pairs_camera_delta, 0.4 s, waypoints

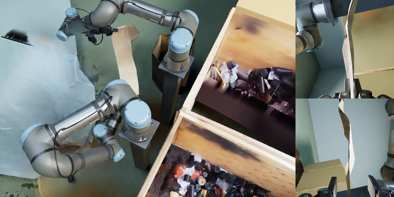R -136 -21 1574, 37 -90 24, 5 -24 -97, 50. L -211 -454 1708, 98 14 -16, 12 28 95, 9. Camera 2197, 0 -43 -90

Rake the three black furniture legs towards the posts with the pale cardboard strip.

R: position x=+3 y=-5 z=+1 rotation rx=-0.5 ry=+0.3 rz=+0.4 | L: position x=+0 y=+0 z=+0 rotation rx=+0.0 ry=+0.1 rz=-0.1 grip=-9
